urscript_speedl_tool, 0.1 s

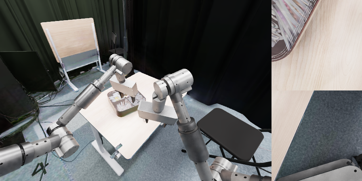R 99 471 361, 10 93 34, 95 0 -30, 78. L -50 488 561, 14 96 24, 86 0 -52, 78. Base. Camera 675, 0 61 80, 100 0 0

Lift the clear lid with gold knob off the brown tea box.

speedl(in_tool([0.000, 0.000, 0.000, 0.00, 0.00, 0.00]), a=5) # right
rq_move(1) # right
speedl(in_tool([0.000, 0.000, 0.000, 0.00, 0.00, 0.00]), a=5) # left
rq_move(0) # left
set_base([0.051, 0.001, 0.01])
